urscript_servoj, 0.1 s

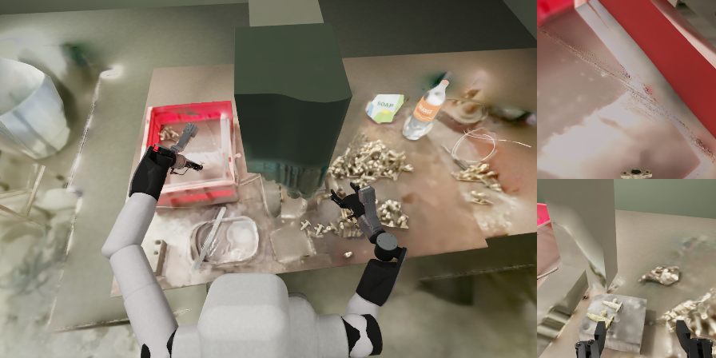R joints -5 11 34 -126 -1 47 51, 461 -319 222, 92 27 -28, 29 -96 2, 70. L joints -88 30 99 -41 -68 48 -33, 675 253 113, 40 -24 -88, -52 -85 0, 26. Camera 14 -29 1134, 49 -2 -87, -6 -100 -1
servoj([-0.0852, 0.1995, 0.5920, -2.2025, -0.0227, 0.8215, 0.8934]) # right
rq_move(0) # right
servoj([-1.5399, 0.5266, 1.7333, -0.7164, -1.1889, 0.8412, -0.5733]) # left
rq_move(160) # left

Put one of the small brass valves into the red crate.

servoj([-1.4879, 0.4746, 1.7246, -0.6383, -1.1934, 0.8112, -0.5606]) # left
rq_move(255) # left
